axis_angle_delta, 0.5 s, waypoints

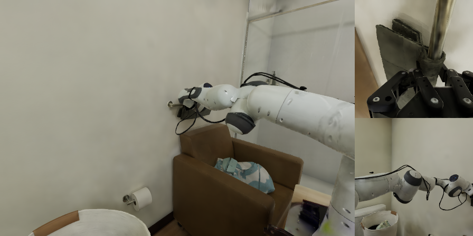R 878 -445 272, 79 -44 -42, 45 -5 89, 34. Camera 131 530 458, 64 -73 -24, -75 -66 1

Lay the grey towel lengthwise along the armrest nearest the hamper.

position: -0.2 0.0 0.1; rotation: -0.12 -0.99 0.01 11.6; gripper: 0.0
